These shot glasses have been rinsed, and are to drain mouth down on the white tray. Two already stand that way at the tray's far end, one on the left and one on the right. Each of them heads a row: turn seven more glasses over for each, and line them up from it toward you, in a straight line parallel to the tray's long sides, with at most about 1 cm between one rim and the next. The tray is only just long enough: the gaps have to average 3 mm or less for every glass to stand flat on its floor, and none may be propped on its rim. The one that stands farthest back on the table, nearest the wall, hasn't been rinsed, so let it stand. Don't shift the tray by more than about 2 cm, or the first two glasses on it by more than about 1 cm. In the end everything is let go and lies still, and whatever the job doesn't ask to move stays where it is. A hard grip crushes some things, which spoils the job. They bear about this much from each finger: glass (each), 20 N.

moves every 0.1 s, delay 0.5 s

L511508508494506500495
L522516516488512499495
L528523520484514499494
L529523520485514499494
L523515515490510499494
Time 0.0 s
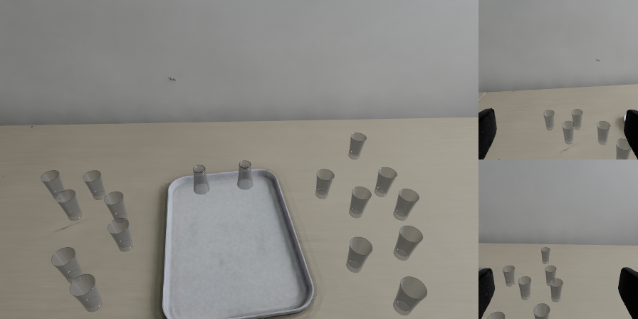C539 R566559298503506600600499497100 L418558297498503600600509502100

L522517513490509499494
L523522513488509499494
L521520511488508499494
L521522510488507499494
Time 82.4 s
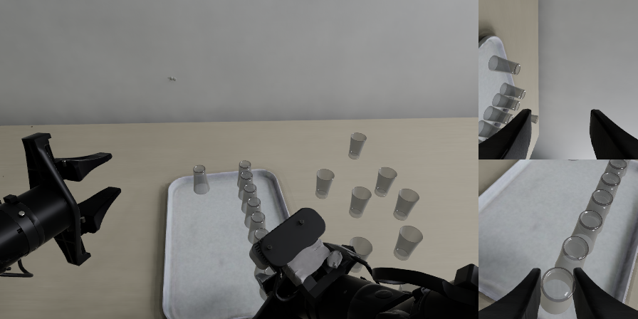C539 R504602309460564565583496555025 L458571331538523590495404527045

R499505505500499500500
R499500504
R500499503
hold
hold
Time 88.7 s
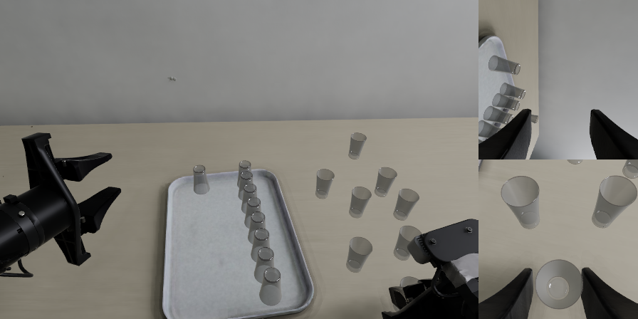C539 R551607306487575565598500520038 L458571331538523590495404527045

R500500500500500500495
hold
hold
hold
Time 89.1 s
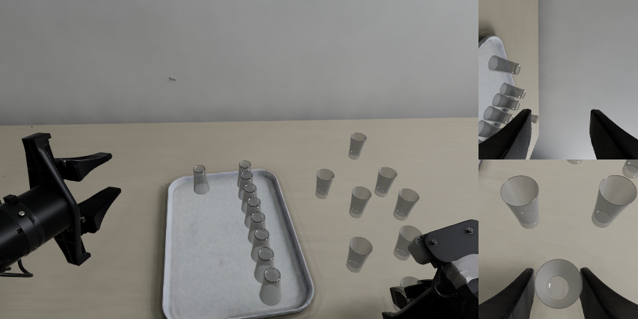C539 R551607306487575565598500520034 L458571331538523590495404527045

R497485502502503505507 L504503502499500500506
R493470505504505510500 L509505503499501500507
R492469505504505510500 L509506504
R486468510503504511500 L512509504499502500500
R481466514503503512500 L514509505499503500500
R478466515502503512500 L515508506
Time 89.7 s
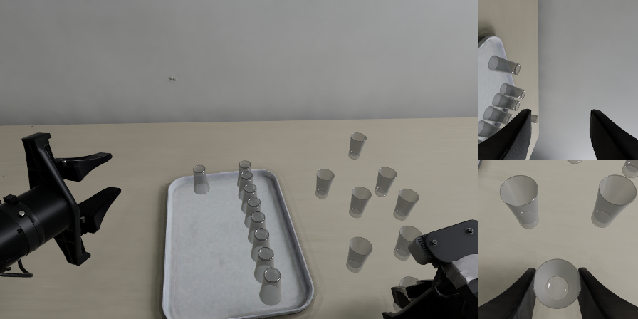C539 R551606306486575565598501519032 L458571331538523590495404527048

R474468517501503513500 L517507506500503499500
R470470518499503514500 L518506505500503499500
R471473518499504514500 L516505504500503499500
R468476519497504515500 L516505504500503499500
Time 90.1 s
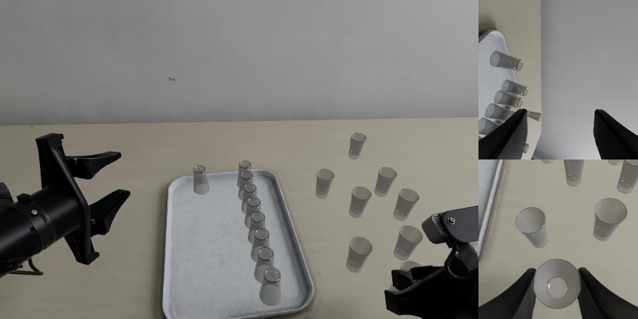C539 R547596309481570569598513513032 L461573332540524588496404528051

R466480520496504516500 L516505504501503499500
R469484518496504515500 L515504503501503499500
R467486519495504517500 L515503502501503499500
R463486520495504518500 L516503502501503499500
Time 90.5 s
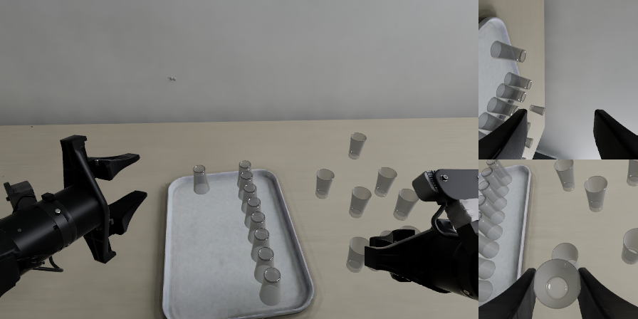C539 R538586314474566570595528509032 L467575334544525586497404529051

R468487517497503516500 L513503502500503499500
R467487518497502517500 L514503501500503499500
R464488519496502520500 L515503501500504499500
R462488520495502524500 L518504500500505499500
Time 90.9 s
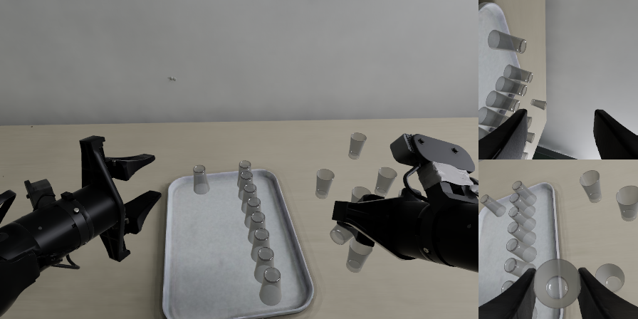C539 R529581320467565568590544502032 L471576335547524585498404528051

R463487520496502525500 L518504500500506499500
R466488518496502525500 L517504499500506499500
R468489517495501525500 L517503498500506499500
R471490515495501525500 L516502498500506499500
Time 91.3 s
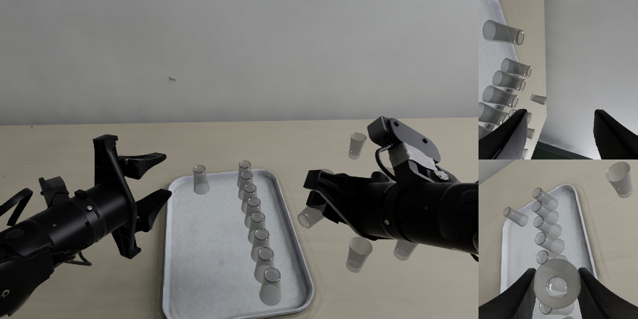C539 R519578326458562566579561494032 L475576335549523584498404528051

R473491514495501525500 L515502498500506498500
R476492512495502525500 L514502498500506499500
R479492511495502524500 L512503498499506499500
R485492509497502518500 L509502499500504499500
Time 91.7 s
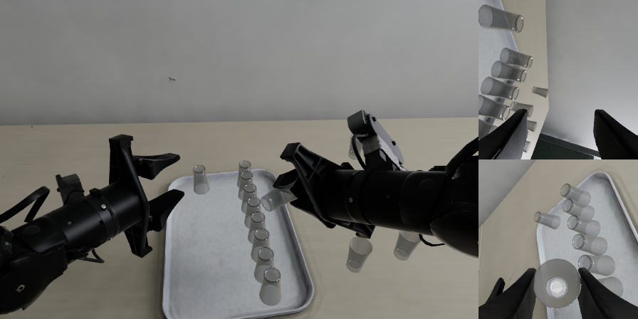C539 R509576332444553564560579487032 L480577336554523581500404528051

R488492508498503516500 L507503499499504499500
R489492507498503515500 L506504499499503499500
R488493506497503516500 L506503500499503499500
R490494504498502512500 L504503500
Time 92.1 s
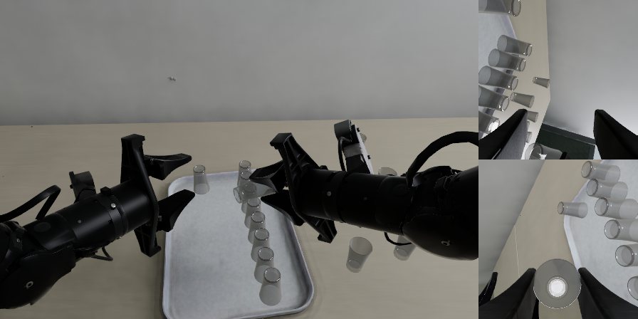C539 R501575335432542561537591479032 L484577335559522578501404527051

R491495503498502512500 L503503500499502499500
R491495503498503513500 L503504500
R490496503498503514500 L504504500499503500500
R493496502499502511500 L503503500
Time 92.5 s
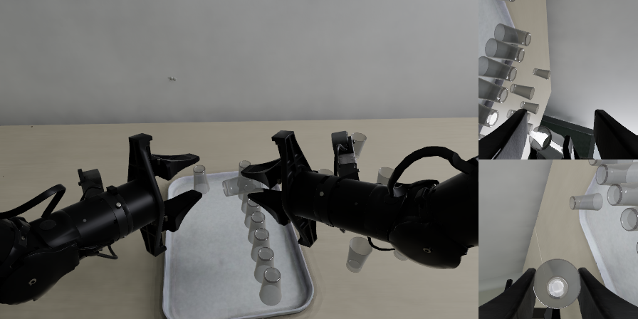C539 R499575337428533562521594473032 L486577335562522575502404527051

R496496502500501506500 L502503500
R498496501 L501505500
R499497501 L500505501
R499497501 L500505501
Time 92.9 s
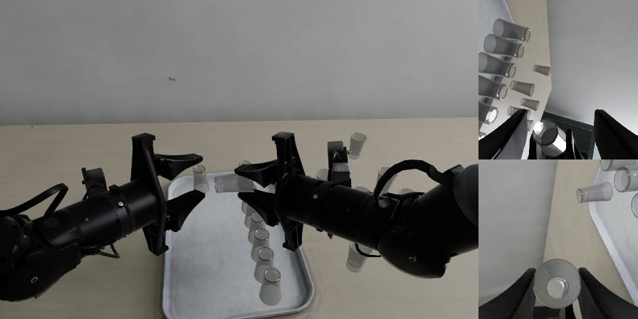C539 R497575337426525562507595470032 L487577334564522574502404527051

R499497501 L500505500
R499498501 L500503500
hold
hold
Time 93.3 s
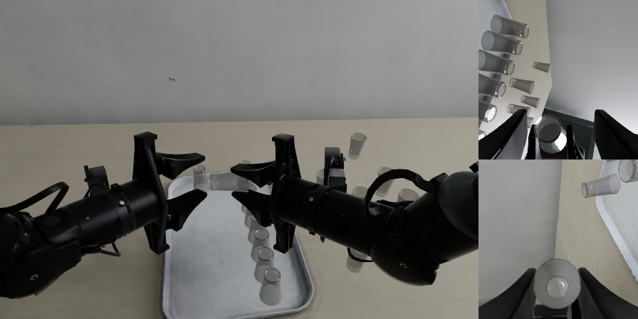C539 R496574337425523563503595469032 L487576334565522573503404526051

hold
hold
hold
L511501500500500500495
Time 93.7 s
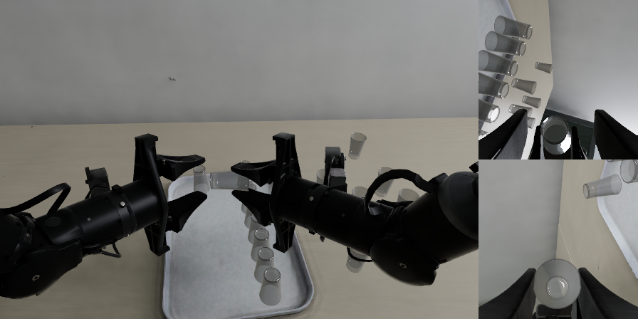C539 R496574338426522563502595469032 L487577334565523573503404528051

L523503501500500499495
L524503500500500500494
L519503500500499501494
L510503500500499501494
L504503500500499501494
L501502500499499501494
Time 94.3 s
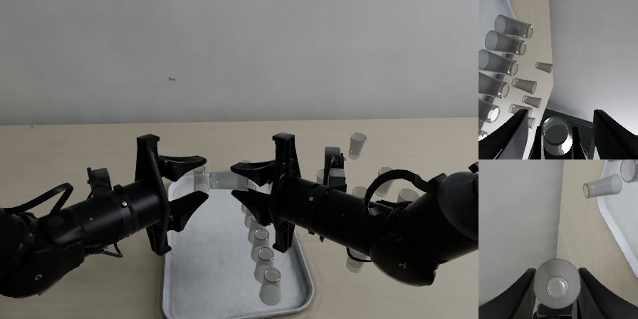C539 R496574338426522563502595469032 L490578335566522572502404528047

L500501500500499501494
L501501500500499501494
L501501500500499501494
L500501500500500501494
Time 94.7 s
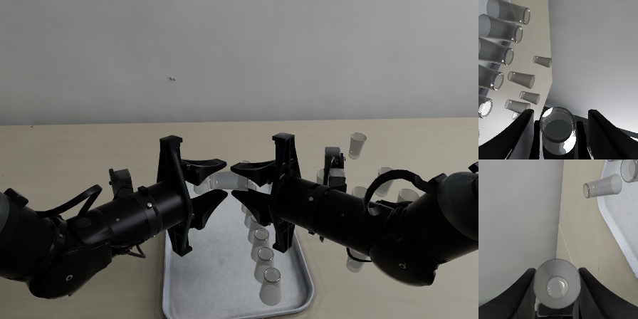C539 R496574338426522563502595470032 L495578335566522572502404527039

L500501500500500501494
L500501500500500500494
hold
hold
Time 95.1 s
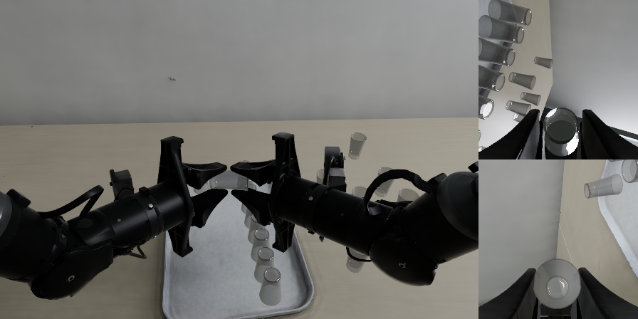C539 R496574338426522563502595470032 L495578335565522573502404527031

hold
R511498499501499496514 L493499500501501504500
R522496498503498492513 L485497501502503509500
R534497495505497487507 L478495505504503513500
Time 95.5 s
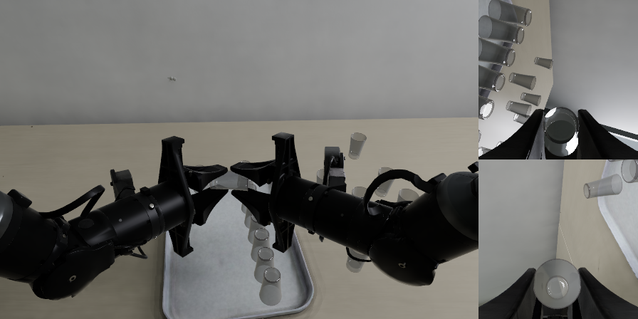C539 R496574338426522563502595470032 L495578335565522573502404527026

R542501491505497483500 L473494508506503516500
R531504491503497487500 L480497505504502512500
R530508488504497485500 L484498509505503514500
R533509485505497482500 L485498515507504516500
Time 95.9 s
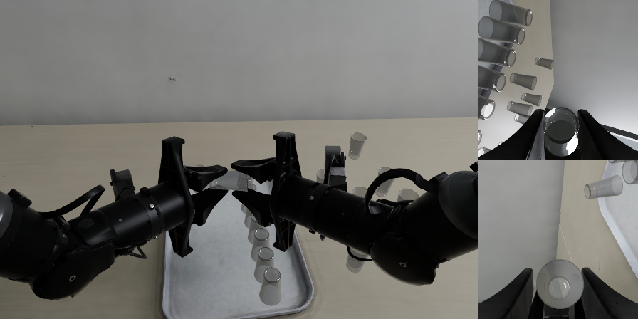C539 R498573338426522563504596471044 L494578335565524572505404527026

R538511484507496478500 L489501519509505520500
R538513483507496476500 L491503521509506522500
R535515483508496476500 L495508519508506523500
R533516484508496475500 L496515518507506524500
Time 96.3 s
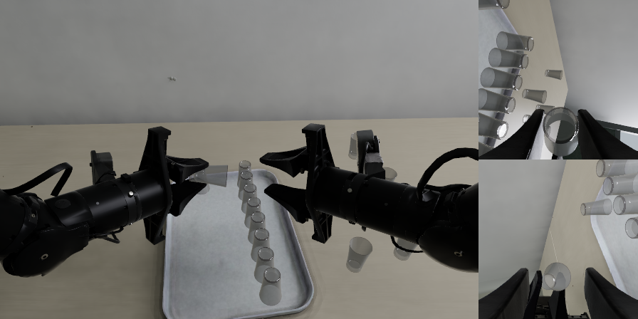C539 R508571336427528562518596477044 L487579338562530572520405523026

R531517485508496475500 L497518515507506525500
R530517485508497475500 L497519514507506525500
R527518485508497475500 L498518512507506524500
R526519486508498475500 L498517512506505523500
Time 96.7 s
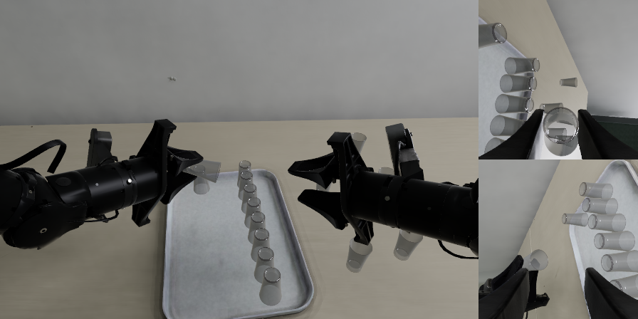C539 R518574331432538563540591488044 L484580345559537572543410512026

R525518488508498475500 L499515509506505523500
R524518490508498476500 L499514508506505523500
R523517491508499476500 L499513507506505523500
R522517492508499476500 L498513507506505522500
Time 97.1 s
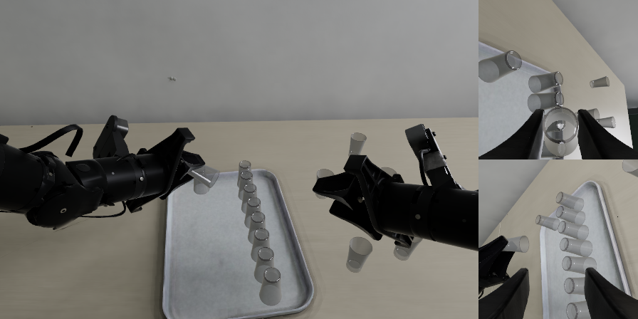C539 R526578327440548565562578500044 L482587349552547571567425501026

R519517492507498476500 L498512506505506522500
R517517492506497476500 L499511505505507521500
R514516492505496476500 L499510504505508521500
R512516492504496478500 L499508503505507519500
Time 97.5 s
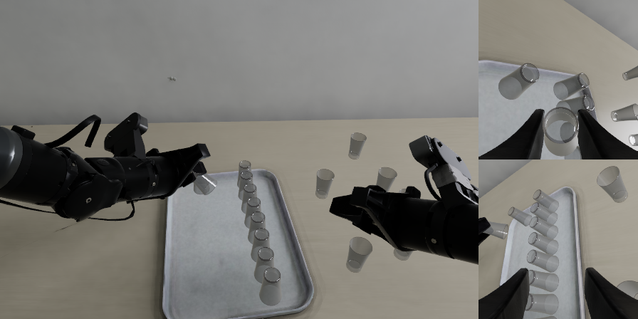C539 R532583324451555568580559510044 L481593352543555571584446491026

R509513493502497484500 L500505502503505513500
R508512493501497486500 L500504502503505512500
R506513493500496485500 L500504502504505512500
R505514493500496486500 L500504502504505511500
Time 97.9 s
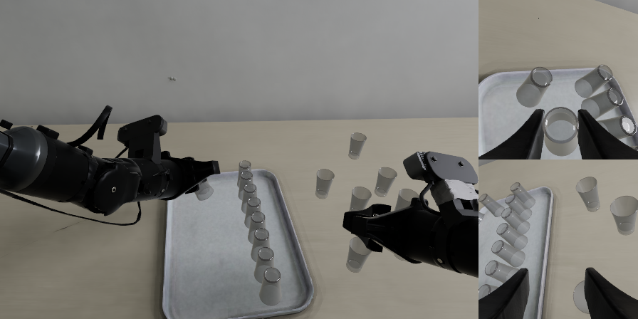C539 R536589322463559572592535518044 L480598354535561571593469481026

R506516493499496485500 L500504502504505512500
R505517493499496484500 L500503503504505514500
R505514492498497488500 L500501503504504510500
R504511493498499493500 L500499503503502505500
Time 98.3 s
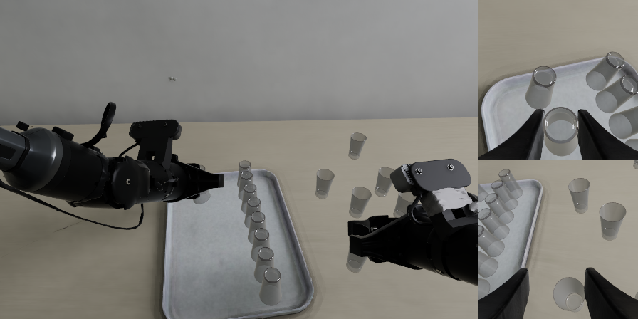C539 R538591322470561573595517525044 L480600355530563572595485473026

R503509493497500497500 L499497503
R503509493497500499500 L500496504
R503508493497500499500 L500495504
R502508493497500499500 L500495503
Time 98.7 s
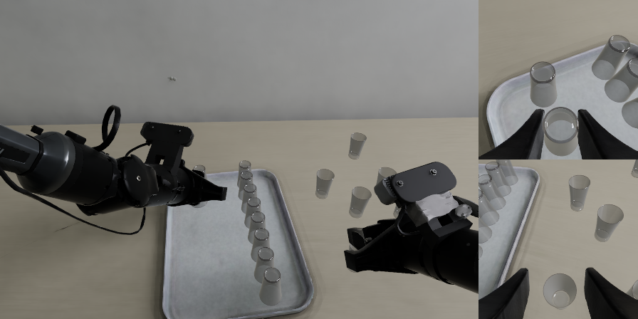C539 R539595321476563574595502530044 L479603354526565571594500466026

R501505495 L500496503
R501504497 L500497502
R501503498 L500498501
R501502499
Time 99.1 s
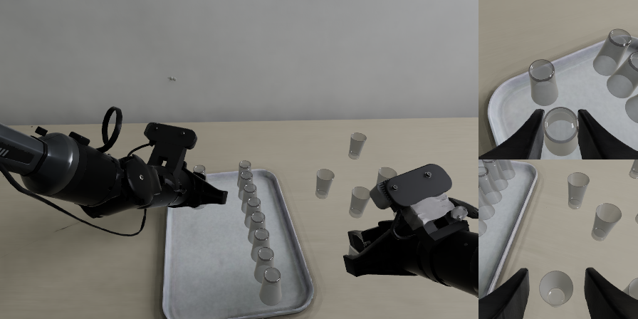C539 R539596321477564573595500530044 L479603355526565571594501465026

hold
hold
hold
hold
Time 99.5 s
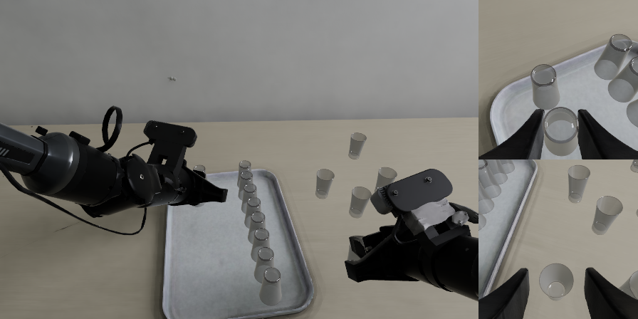C539 R540597320477565573595500530044 L479602355525564572594501466026

R498509504 L503503505500500501500
R497518507 L506506510501500502500
R496519510501500501495 L505511510501500503500
R496515511502500501495 L502514508500499503500
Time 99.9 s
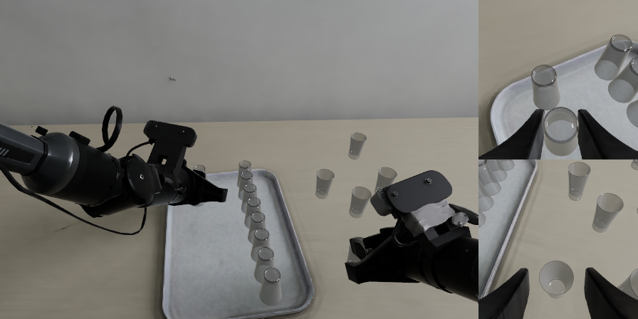C539 R540597320477565572595500530044 L479602355525564572594502466026

R497510509502500501494 L500513505
R496505509 L499510503
R497499508503500501494 L499507501
R497496508503500502494 L499504500
R497494508503500502494 L499503500
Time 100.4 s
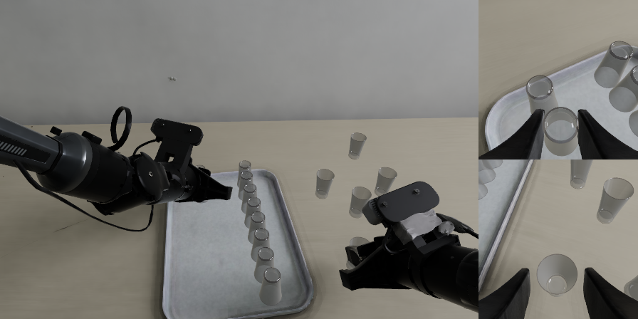C539 R539605321478568570595500530040 L481604359524563574594504465026

R497494507503500501495 L500502500
R498494507503500501500 L499502500
R498494507503500501500 L500502500
R498483507502503505507
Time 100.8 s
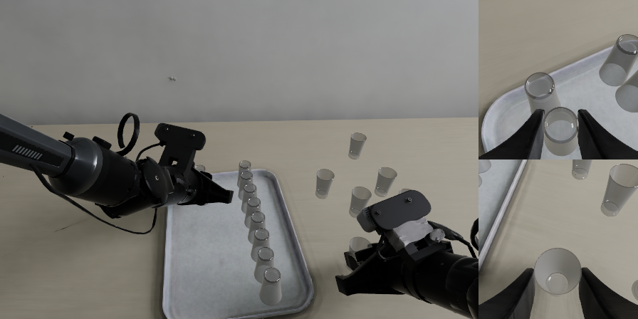C539 R539607321478568570595500530032 L481606359523564573594505466026

R498473505501505509500
R494464504500505513500 L500500500500500500516
R489460504499505514500 L500500500500500500516
R490470503499503510500 L500500500500500500509
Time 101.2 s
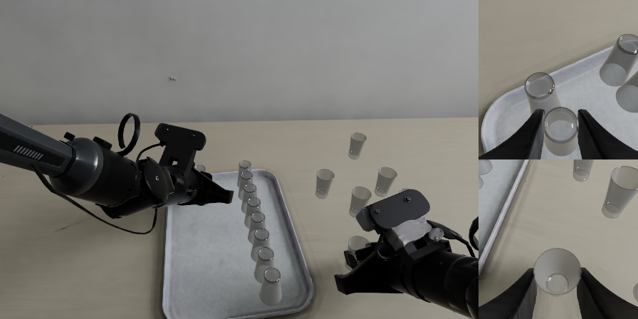C539 R538607322477567570595500530032 L481606359523564573594505466026

R486472504498503511500 L499492496499499495500
R480472504497503513500 L498484493498498491500
R474471506495504516500 L496474488497497486500
R472473507494505516500 L495467484495497483500
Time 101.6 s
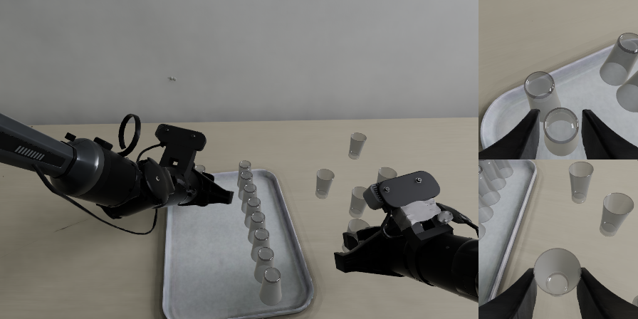C539 R536596325473563573596512525032 L481607359523564573594505466040

R471478507493506517500 L493468481494495482511
R471481507493506517500 L493470479493494482511
R472485507493506517500 L493475476493493481505
R473490506492505517500 L493478475492492481500
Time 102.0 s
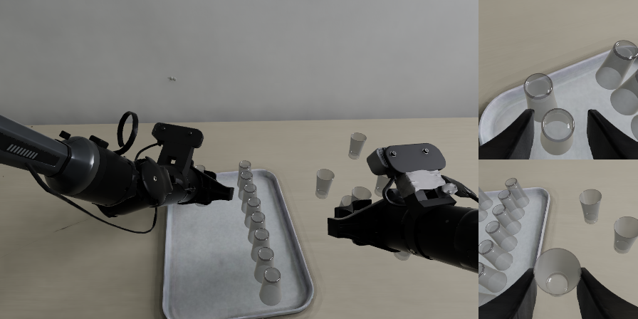C539 R530586327467560573594527520032 L481602358527562574595497468041

R475494506492505517500 L493483474492492481500
R475495505492505518500 L494485475492492481500
R475494506493505518500 L497489475493493480500
R476494506494504519500 L499489477493493479500
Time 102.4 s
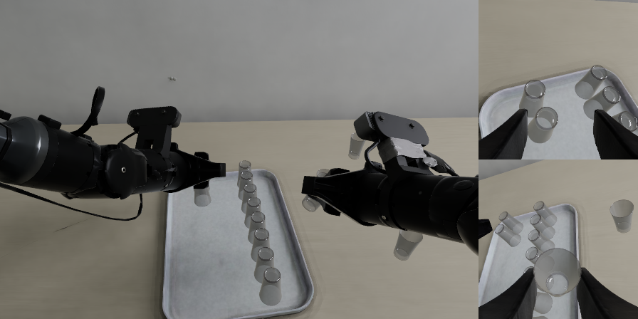C539 R520578331460557572588546511032 L481591353535559573594474476051

R477494505494504519500 L503490479494494478500
R478495504494504519500 L506491480494494478500
R480496504494504519500 L508493482494495477500
R481497504495504520500 L511495484494496477500
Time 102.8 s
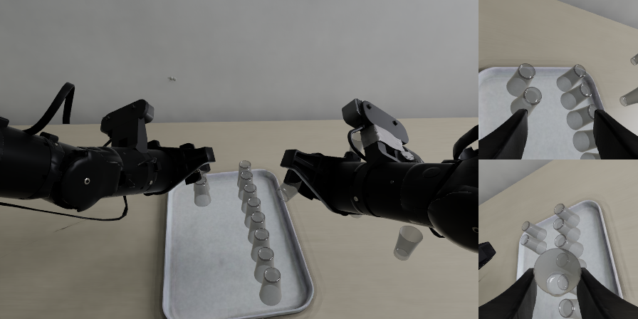C539 R513575334454555570577563501032 L481585344541557571587452488051

R483498503495504520500 L514495486494497476500
R484498503494505520500 L515496489494498476500
R486499502494505520500 L514498491493498477500
R486501501493505520500 L514502492492497477500
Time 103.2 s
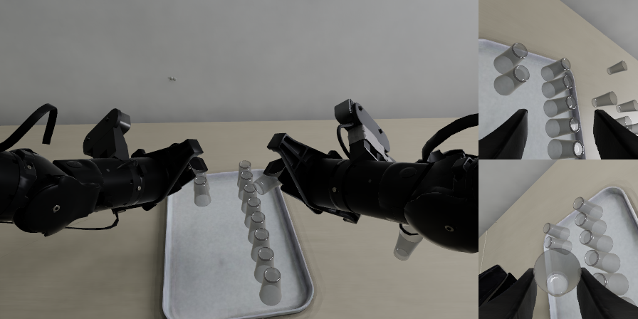C539 R506574336447550568562578492032 L482582339548551571573431501051

R488501500493505520500 L513503494492497478500
R490503499493506518500 L512503495492497479500
R494503498495504513500 L507503496494498485500
R495503498496504512500 L506503496495497486500
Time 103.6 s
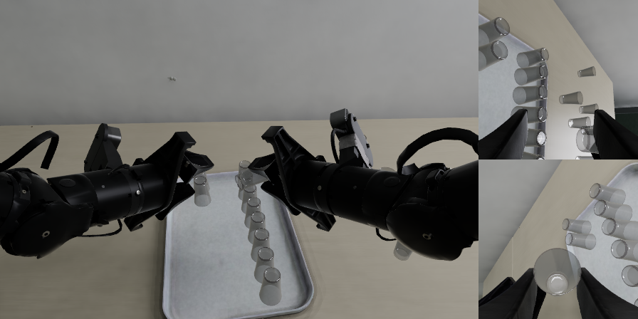C539 R501573338440541569543589484032 L487579336557541571550414509051

R495504497495505513500 L506503497494496485500
R497504498496505511500 L504503497495497487500
R497504498495505511500 L504503498495496487495
R496504497495504512500 L504503497494496485495
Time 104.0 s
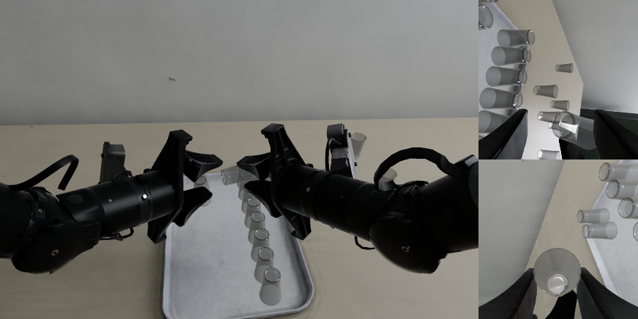C539 R498573338436533570523594477032 L492579335563532570528406518051

R498503497496503509500 L503504497495497489494
R500502498498502505500 L500503497497498494494
R501502498 L498504498499499499494
R502502498 L498504498499500501494
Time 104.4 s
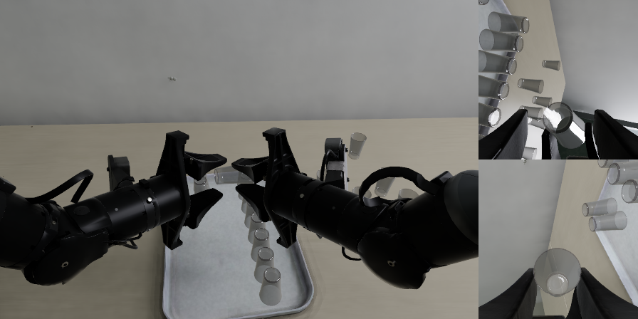C539 R496573339435527571510596472032 L494578335565526572513404523049

R502503498 L498505497499500501495
R502503498 L498505497
R502502499 L498504497
L499502499
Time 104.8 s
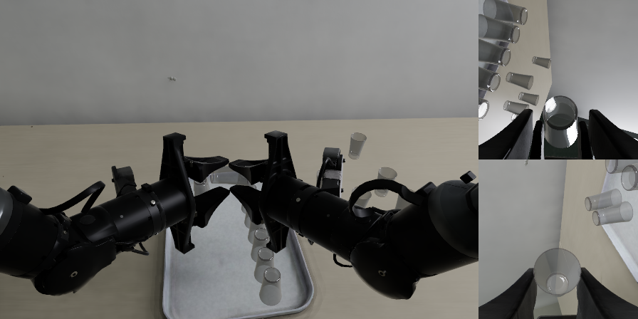C539 R496573339435524572502595470032 L496577336565521573502404526041

hold
hold
hold
L500501504500500500495
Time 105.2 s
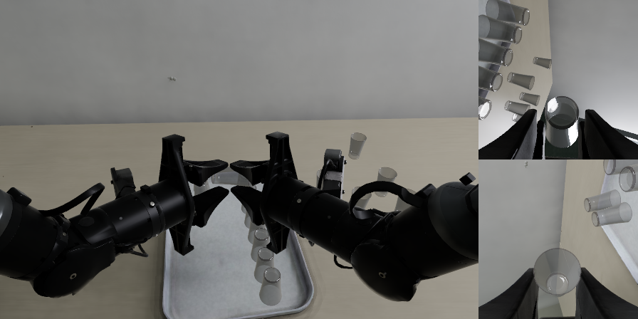C539 R496574338436524573501595469032 L495578335565522573502404527037

L500501509500500500495
L502500508500500500494
L505498507500500500494
L504499504500501500494
L502500503500500500494
L501500502
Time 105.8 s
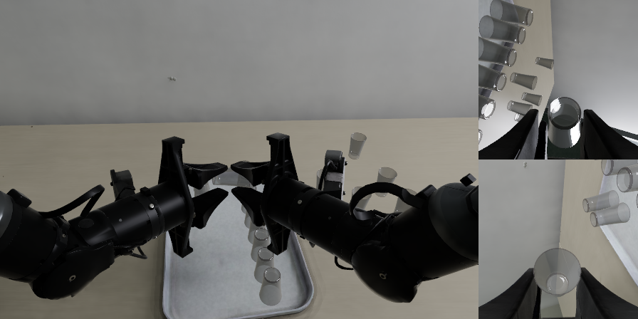C539 R497574338436525573502595469032 L495579335565523572503404528033

L501500503
R513498499501498496514 L495499502501502505500
R527496498502497492514 L488497502502503510507
R538497497502497488508 L483496503504503513500
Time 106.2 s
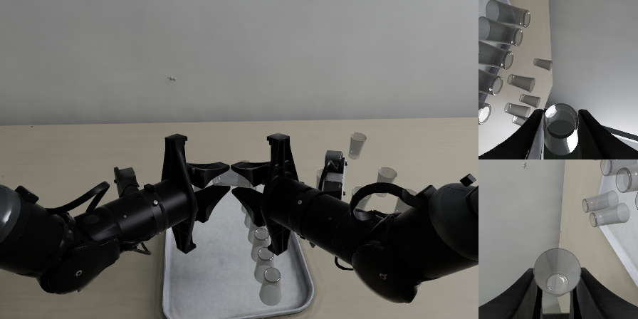C539 R497574338436525573501595469032 L496579336565522573502404527026

R542499495502497486500 L481494504506503514500
R539501495502498486500 L482495503506502513500
R539504494502498485500 L483499505506502515500
R541505493503498483500 L484501507506503517500
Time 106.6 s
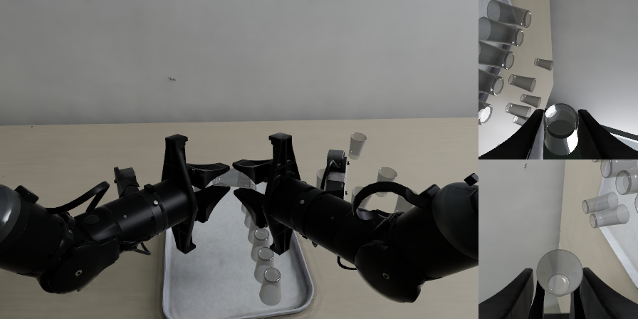C539 R500573338436525572504595470044 L495579337565524572505404527026

R535506493503498484500 L487502508505503516500
R536507493504498482500 L492505509506504517500
R539508493504498480500 L495507511507505520500
R531507494503499484500 L497505509506504516500
